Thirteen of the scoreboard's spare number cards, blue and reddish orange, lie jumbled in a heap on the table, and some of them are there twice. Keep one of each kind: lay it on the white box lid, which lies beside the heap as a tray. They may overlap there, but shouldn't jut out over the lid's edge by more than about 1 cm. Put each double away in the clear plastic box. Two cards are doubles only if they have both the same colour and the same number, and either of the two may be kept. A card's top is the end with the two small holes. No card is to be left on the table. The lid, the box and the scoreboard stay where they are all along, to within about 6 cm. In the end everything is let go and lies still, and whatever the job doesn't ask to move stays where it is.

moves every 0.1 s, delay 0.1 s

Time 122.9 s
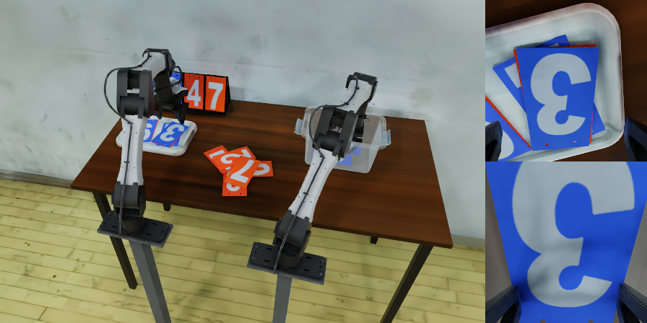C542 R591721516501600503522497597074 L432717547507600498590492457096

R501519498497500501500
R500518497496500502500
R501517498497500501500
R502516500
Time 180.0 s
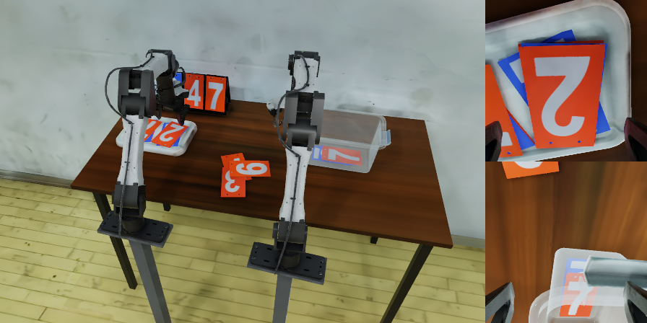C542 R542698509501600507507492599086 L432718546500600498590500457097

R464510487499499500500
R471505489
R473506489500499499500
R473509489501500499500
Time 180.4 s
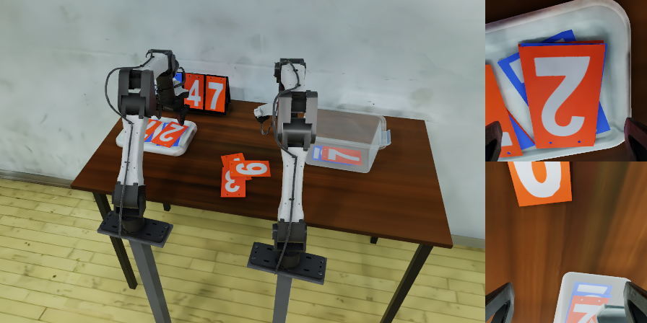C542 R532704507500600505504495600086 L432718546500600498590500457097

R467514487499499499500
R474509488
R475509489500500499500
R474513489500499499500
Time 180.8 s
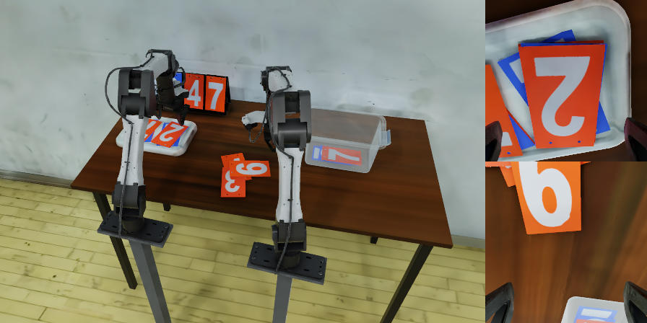C542 R522710505500600503501497600086 L432718546500600498590500457097

R469516487499499499500
R475511489499499499500
R480510490
R484510491499500499500
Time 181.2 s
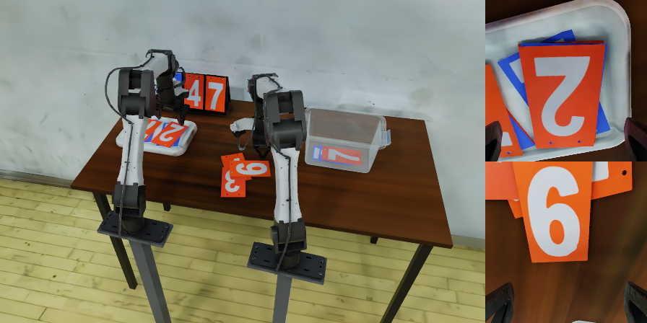C542 R513715504500600502498498600086 L432718546500600498590500457097

R484512490
R485511491498500499500
R488512491
R491512492497501499500
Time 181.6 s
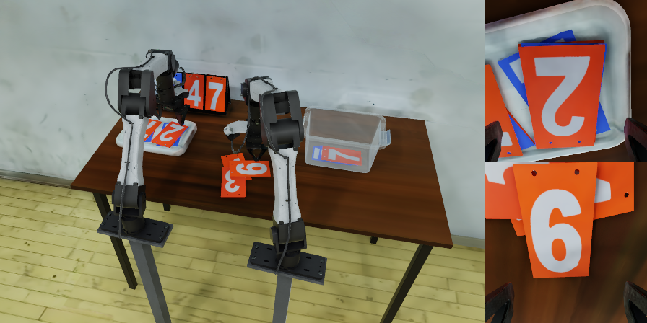C542 R508717503500600502497498600086 L432718546500600498590500457097

R492513491497500499500
R492512492497500499500
R491511491497500499500
R491511491497500499500
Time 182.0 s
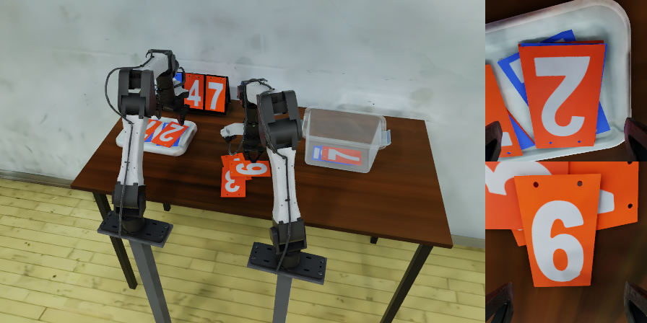C542 R506719502500600501496499600086 L432718546500600498590500457097

R493510492
R496508493
R498507493
R499507493
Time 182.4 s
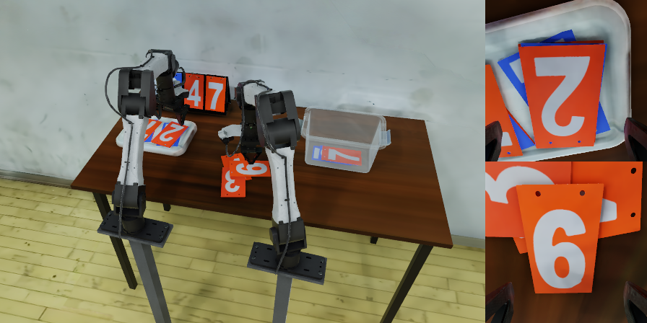C542 R505720502500600500496500600086 L432718546500600498590500457097

R499506493
R499506493
R498504494
R499502497
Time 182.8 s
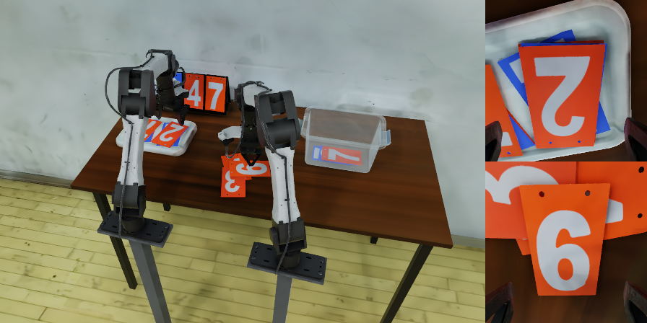C542 R505721500501600499496501600086 L432718546500600498590500457097

hold
hold
hold
R504510500500500502511
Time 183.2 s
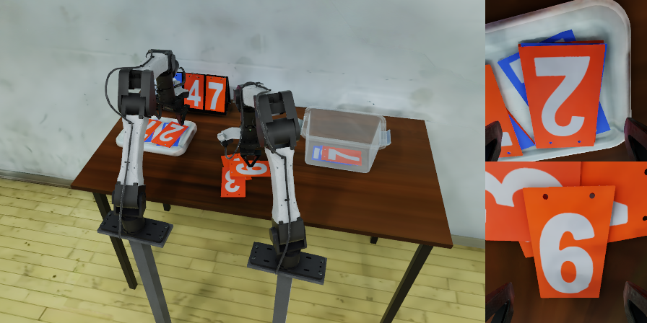C542 R504722500501600498496502600086 L432718546500600498590500457097

R506519501500499503511
R508522499499499503505
R508519499499498503500
R507514499498499503500
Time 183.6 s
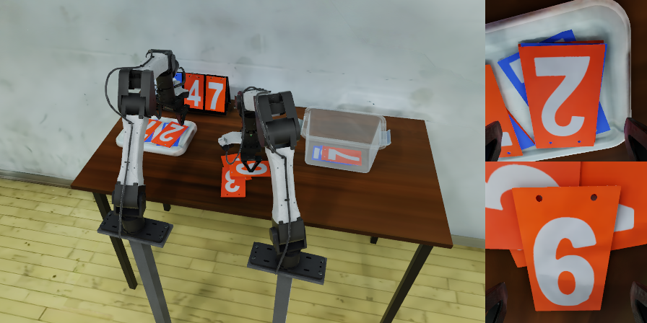C542 R505728500499600500496500600096 L432718546500600498590500457097

R505513498498499502500
R503512499
R502511499
R502511499
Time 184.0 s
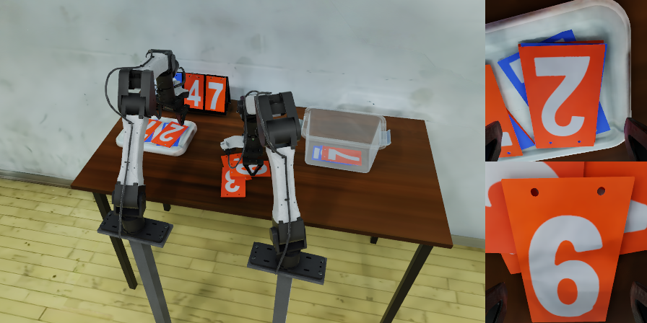C542 R506731500499600500496500600096 L432718546500600498590500457097

R503511500
R503511499
R503509499
R503506499
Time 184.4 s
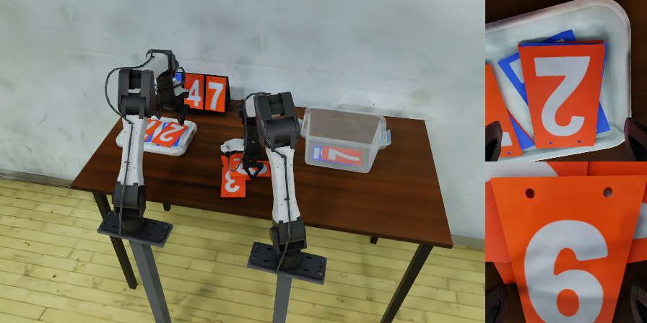C542 R506734500499600499495500600096 L432718546500600498590500457097

R503503500
R502502500
R502502500
R503502500
R502502500
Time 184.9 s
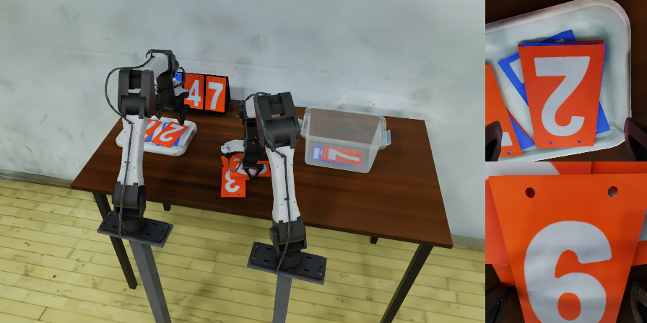C542 R506735500498600499495501600096 L432718546500600498590500457097

hold
hold
hold
hold
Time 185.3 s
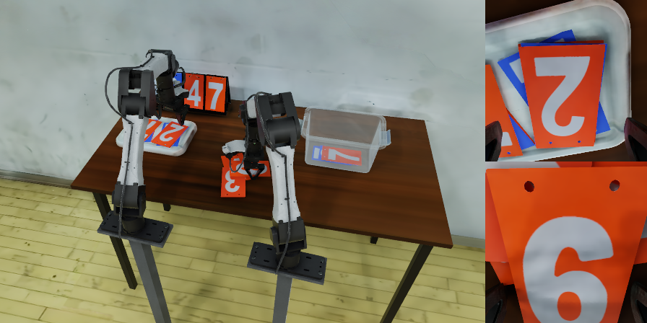C542 R507735500498600499495501600096 L432718546500600498590500457097

R500500500500499501495
R500500500500500501495
R500500500500500501494
R500500500500500500494
R500500500500500500494
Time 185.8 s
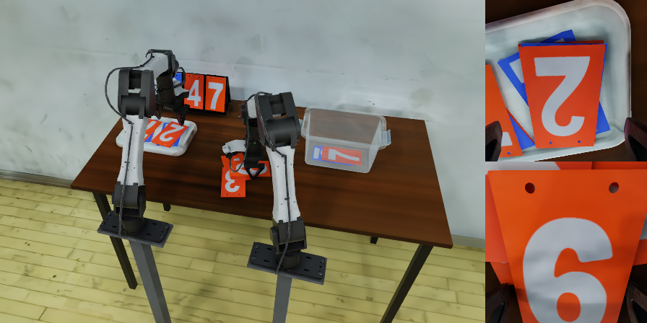C542 R506735500497600499495501600088 L432718546500600498590500457097

R501500500500500500494
R501500500500500500494
R500500500500500500494
R500500500500500500494
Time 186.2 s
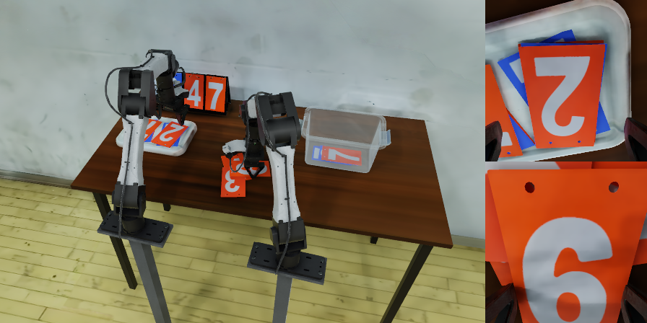C542 R507735500497600499494501600079 L432718546500600498590500457097

R500500500500500500494
R500500500500500500494
R500500500500500500494
R500500500500500500495
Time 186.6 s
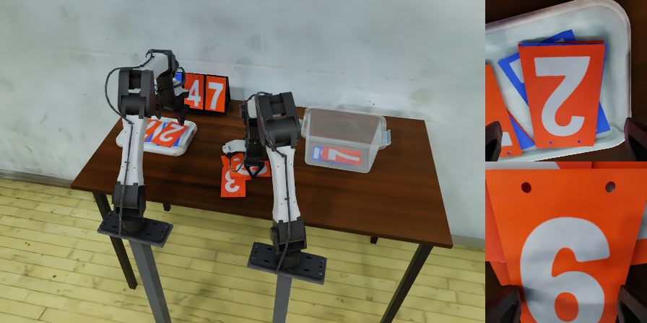C542 R507735500497600499494501600074 L432718546500600498590500457097

R500500500500500500495
R500494502502500500507
R499487503504500500500
R498473506508500502500
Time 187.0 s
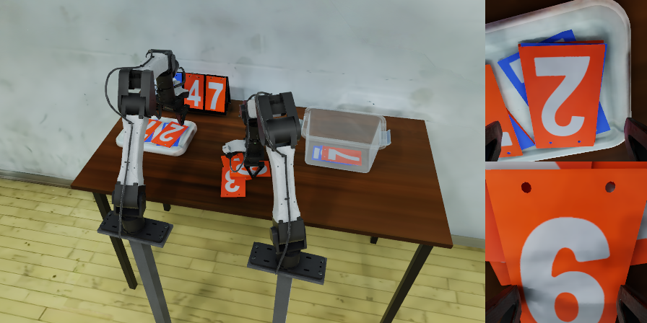C542 R507735500497600499494501600074 L432718546500600498590500457097

R498458510512500503500
R498459510512500502500
R498467509510500502500
R499480506506500501500
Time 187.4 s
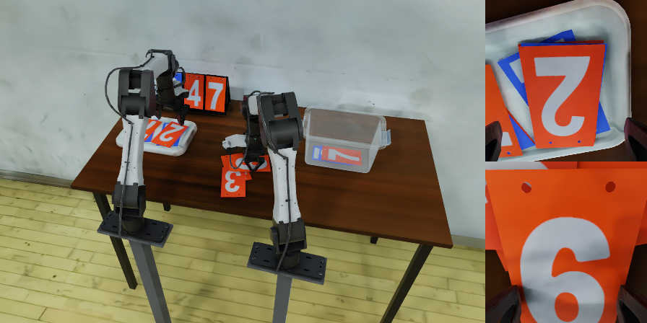C542 R506728502495600506495494600074 L432718546500600498590500457097

R499486504504500501500
R499486504504500501500
R499486504504500501500
R499487504504500501500
R499489503503500501500
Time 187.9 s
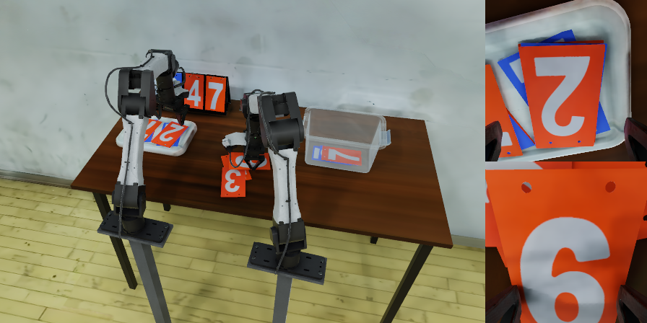C542 R506726502494600508495492600074 L432718546500600498590500457097

R499493502
R500497502
R500499502
R500499502
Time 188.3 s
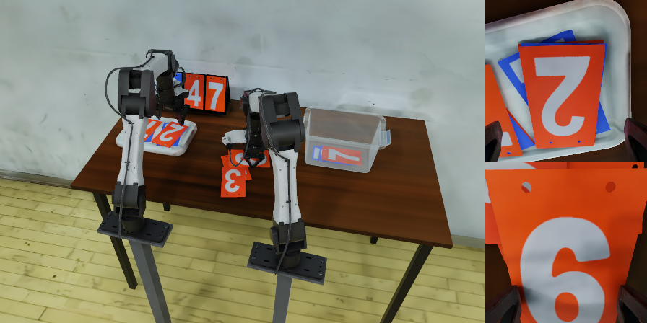C542 R506725502494599509495491599074 L432718546500600498590500457097

R500499502
R500499502
R500499502
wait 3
R510479502500502499500
R520459503500504498500
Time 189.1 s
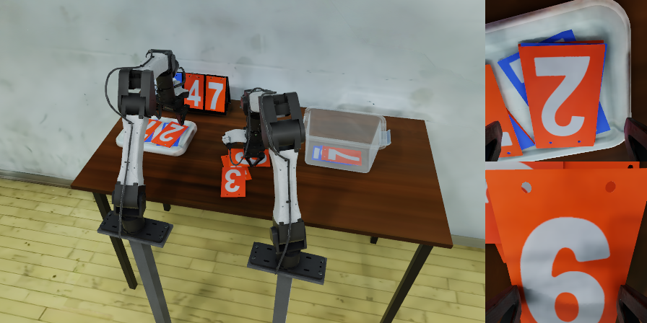C542 R507723502494600508495492600074 L432718546500600498590500457097

R527443508502505498500
R529437511504505497500
R534441511505505496500
R540447510505505495500
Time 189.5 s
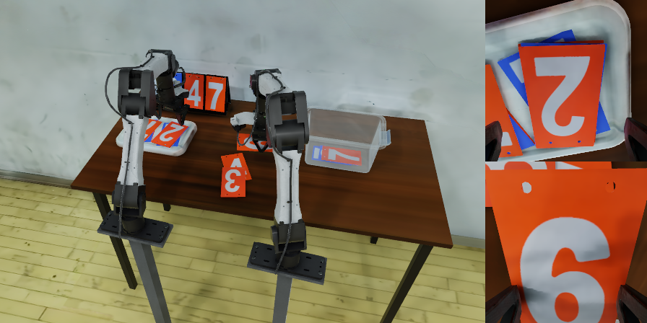C542 R516703505495600508502492600074 L432718546500600498590500457097

R544463509504505495500
R544476509503504495500
R543487507501503494500
R529497505499501495500
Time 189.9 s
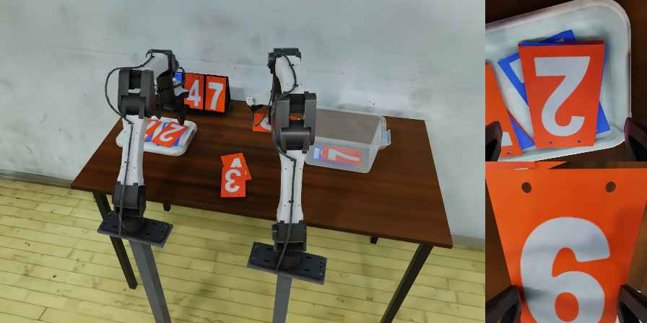C542 R530689507499599515509485598074 L432718546500600498590500457097

R530506506498500495500
R535513506497501496500
R543513507498502495500
R533512505497501496500
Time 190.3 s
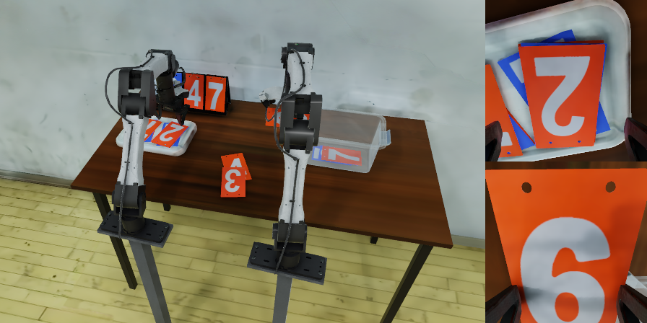C542 R541687509501599517511483598074 L432718546500600498590500457097

R531511506498501496500
R535512508499501496500
R542513509499502496500
R534513508499501496500
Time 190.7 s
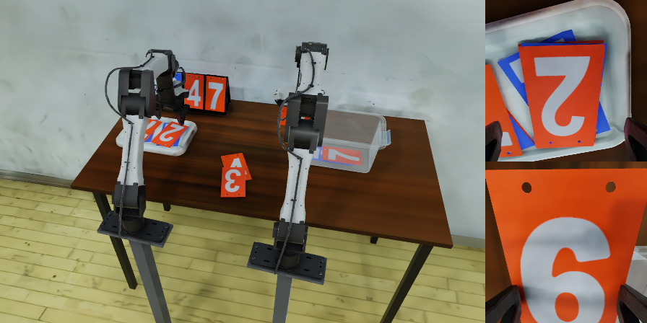C542 R552687510504598519514480597074 L432718546500600498590500457097

R533513508499501496500
R536512509499501496500
R541513511500502496500
R533514508498502497500
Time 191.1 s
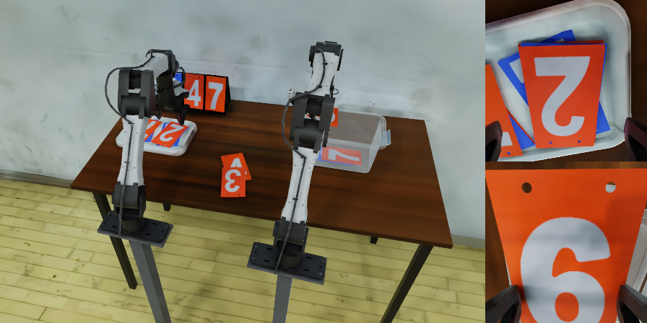C542 R564687513507597522516477596074 L432718546500600498590500457097

R532514507498501498500
R536514508499501497500
R541515508499502498500
R531516505498502499500
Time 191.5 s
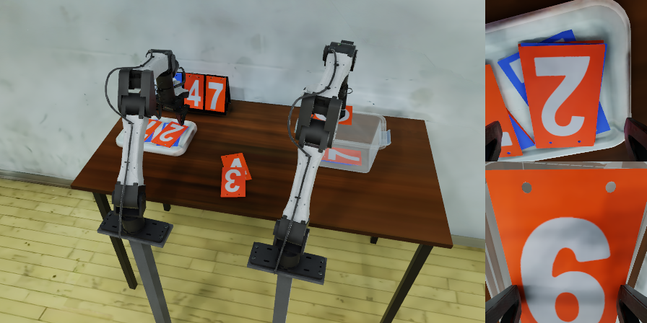C542 R576686515511596526518473594074 L432718546500600498590500457097

R527525505495501500500
R527532505493501502500
R527536506493501502500
R520547503490501504500
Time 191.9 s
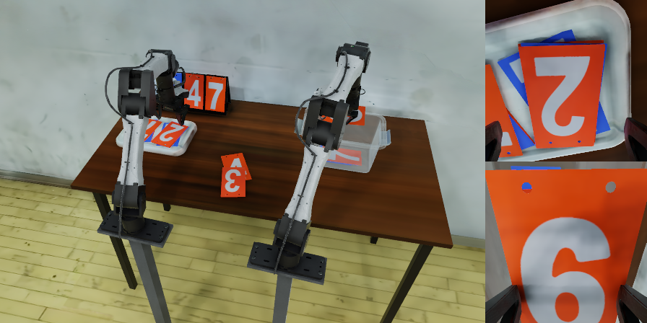C542 R585691517512596524521474594074 L432718546500600498590500457097

R510552500487500506500
R502549501488499506500
R500552502488499506500
R498553501487499507500
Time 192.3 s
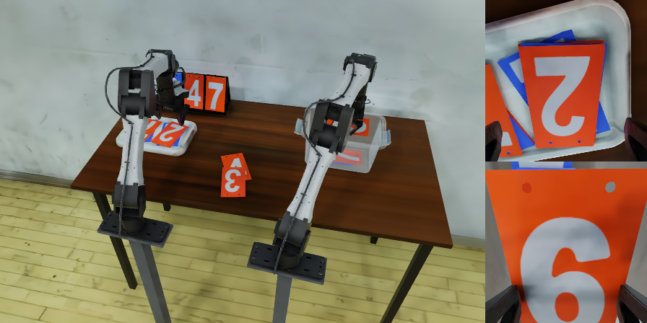C542 R589703517508599514522485596074 L432718546500600498590500457097

R497548500488499506500
R498548501491499505500
R497543500493499503500
R496541498493500503500
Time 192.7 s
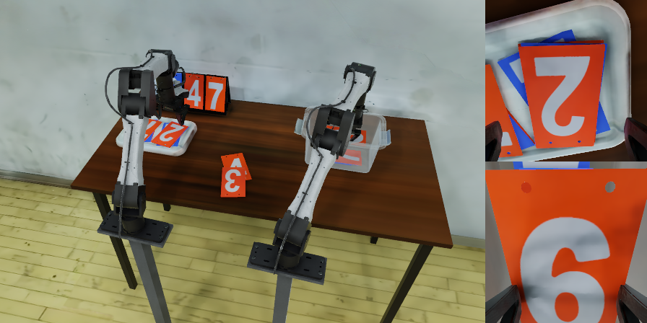C542 R589714518504600507522493597074 L432718546500600498590500457097

R495532494493500503500
R496528495494500503500
R496528496494500503500
R496529496495500502500
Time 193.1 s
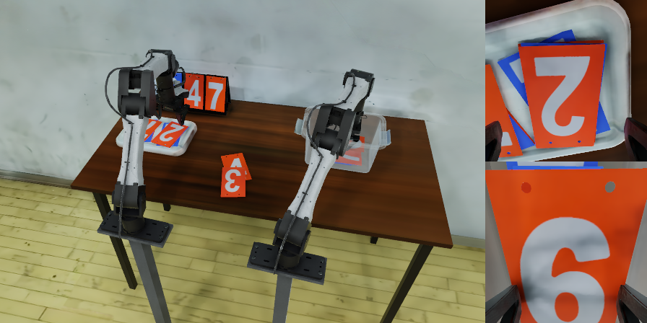C542 R589718517502600504522495597074 L432718546500600498590500457097

R496531496494500503500
R494530493493500503500
R495526495494500503500
R495529495494500503500
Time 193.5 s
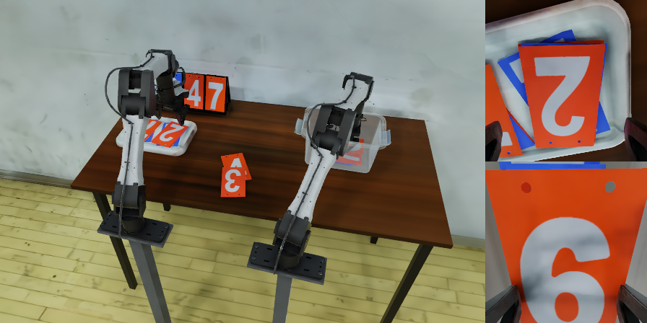C542 R589722517502600504522496597074 L432718546500600498590500457097

R495529495494500503500
R495529494493500503500
R494527494493500503500
R495526494494500503500
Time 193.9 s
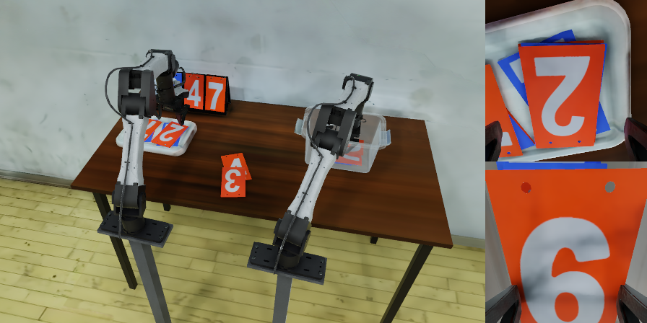C542 R589723518502600504522496597074 L432718546500600498590500457097

R495525495494500503500
R495524495494499503500
R495523495494500503500
R496520495495500502500
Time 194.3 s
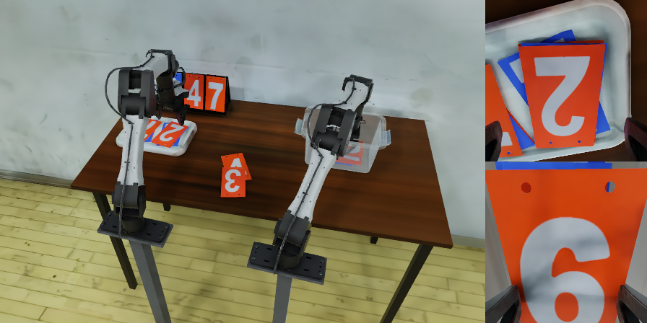C542 R589726517501600501522499597074 L432718546500600498590500457097

R497512497
R498504498
hold
hold
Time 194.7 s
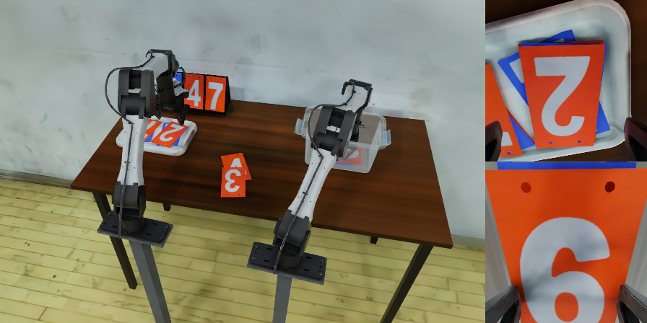C542 R588729516499600498522502597074 L432718546500600498590500457097

R501501500500500500514 L511501489500498500500
R501501500500500500512 L521502478500496500500
R500501500500500500506 L527499471501494500500
L534494471502493500500
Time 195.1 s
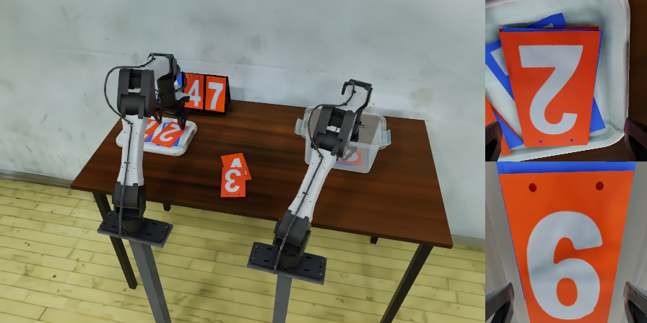C542 R588729516499600499523501597086 L435721540499600495591499459097

L534493471503491500500
L531496471502490500500
L531498470501490500500
L531498470502490500500
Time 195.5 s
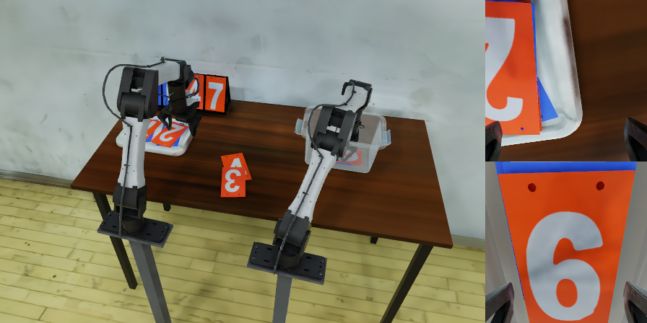C542 R588729516499600499522502597086 L446720530499600496594500465097

L531498471502490500500
R500487500501500499500 L530497470502489500500
R501473500503500498500 L530498470502489500500
R502462501504500497500 L529499470502489500500
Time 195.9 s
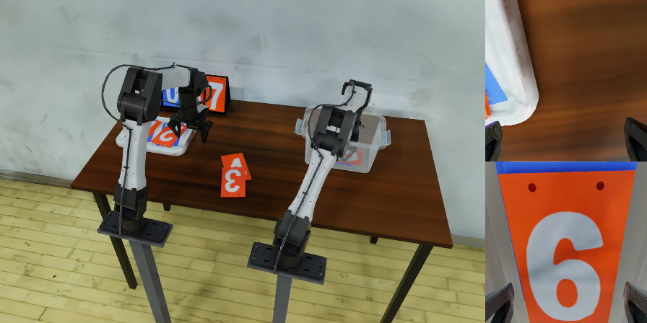C542 R587729515498600497522503597086 L456720520499600497596500471097

R503450505508500495500 L530499470501489500500
R505444507511500494500 L530500470501489500500
R503442505511500494500 L530500471502489500500
R503433505514500492500 L530500470502489500500
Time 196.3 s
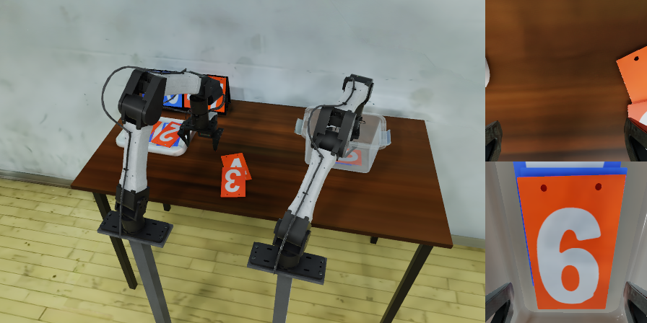C542 R587722515499600499523501597086 L466721509498600497598501478097

R504426506517500490500 L530499469502488499500
R503427503517500491500 L529500470502488499500
R502433501515500491500 L529500470501488499500
R500442500513500492500 L529500469501489500500
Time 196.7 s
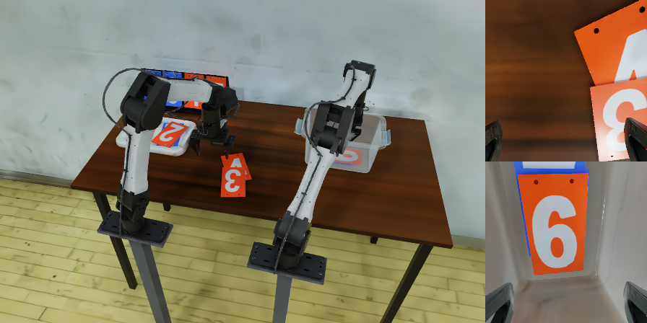C542 R588705517507599513522486596086 L476721499498600497599502486097

R500448500512500493500 L528500471501489500500
R500457499510500494500 L519500480501491499500
R500466498508500496500 L515500484501491499500
R500473497506500497500 L514501485501492500500
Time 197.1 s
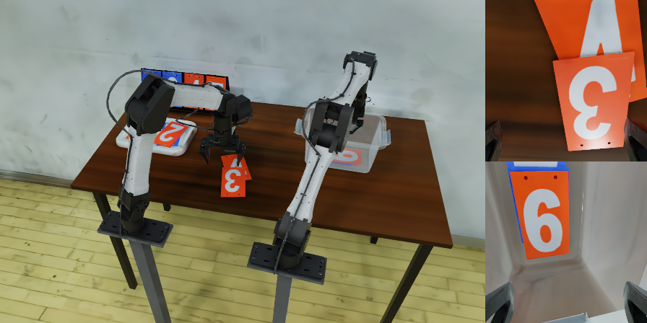C542 R589697518511597520521478595086 L483721492498600497600502493097

R499478497504500497500 L515501484501494500500
R499478498504500497500 L513501486501495500500
R499478498504500497500 L511501490501495500500
R500479498504500497500 L509501492501496500500
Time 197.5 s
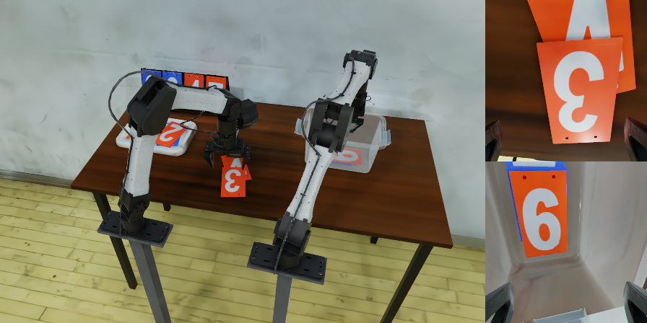C542 R589695517511597521521477595086 L487721487498600497600502497097

R500483498503500498500 L509501493501497500500
R500490499 L509501493501497499500
R501496500 L510501494
L509501494
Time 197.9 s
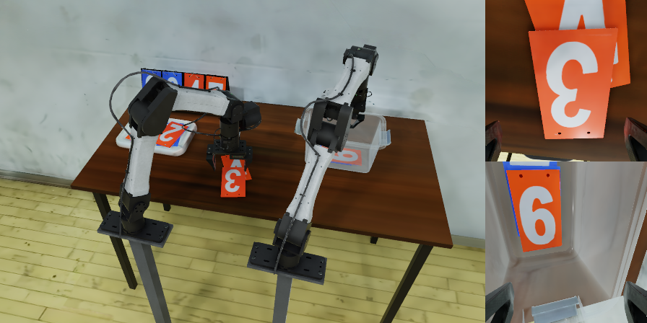C542 R589691517513596524521474594086 L489721485498600498600502500097

L507501496
R500503501 L506502498
R500504501 L505502499
R500504501 L505501499
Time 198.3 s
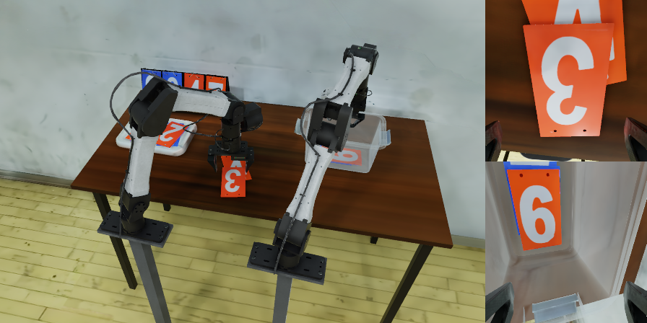C542 R589690517513596525521473594086 L490721484498600498600502501097

R500503501 L504501499
R501504501 L504501499
R501505501 L504501499
R500507501 L502501500
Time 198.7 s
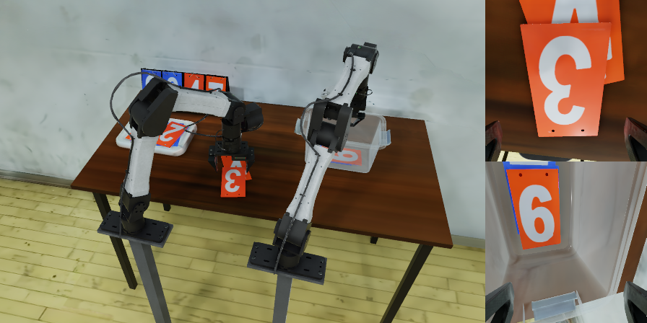C542 R589689517514596525521472594086 L490721484499600498600501501097

R500507501 L502501500
R500507500
R501506500
R500506500
